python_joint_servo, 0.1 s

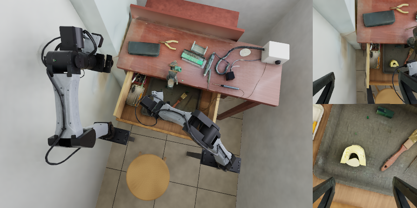R joints 67 133 86 -33 21 47, 231 80 -41, 38 1 -92, 29 -95 11, 84. L joints 13 77 99 -83 7 10, 277 355 328, 50 -1 -86, 1 -100 2, 98. Camera -6 45 962, 24 6 -97, 23 -97 0
right.servo_j([1.167, 2.321, 1.494, -0.572, 0.359, 0.823])
right.gripper.move(0.084)
left.servo_j([0.234, 1.337, 1.722, -1.446, 0.125, 0.179])
left.gripper.move(0.098)

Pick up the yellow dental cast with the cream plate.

right.servo_j([1.179, 2.397, 1.574, -0.546, 0.397, 0.838])
right.gripper.move(0.083)
